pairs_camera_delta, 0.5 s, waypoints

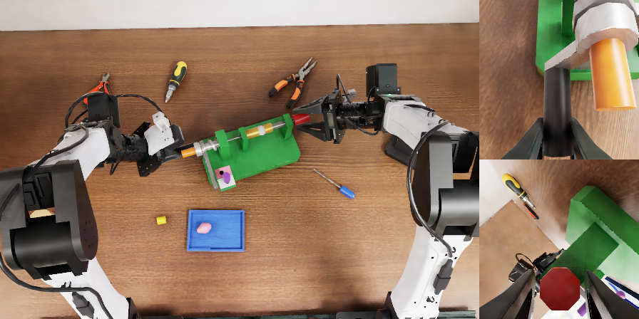R 137 -92 891, -89 1 46, 22 88 41, 38. L -145 -17 904, 68 4 73, 31 89 -34, 18. Camera 883, -1 -36 -93

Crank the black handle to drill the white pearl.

R: position x=+0 y=+0 z=+0 grip=+1 | L: position x=+6 y=+21 z=+6 rotation rx=-0.2 ry=+0.4 rz=+0.4 grip=-15
